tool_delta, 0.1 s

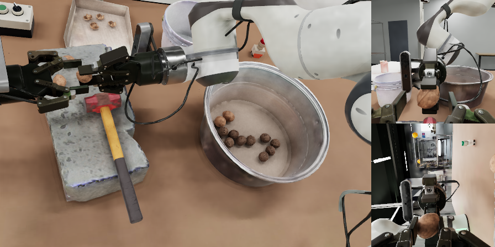R -64 608 466, -94 0 -35, 1 100 -1, 34. L -70 611 467, 94 1 35, 35 0 -94, 66. Camera 847, 22 83 52, 97 -25 0

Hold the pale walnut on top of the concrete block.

R500500500500500500466 L501500500500500499501
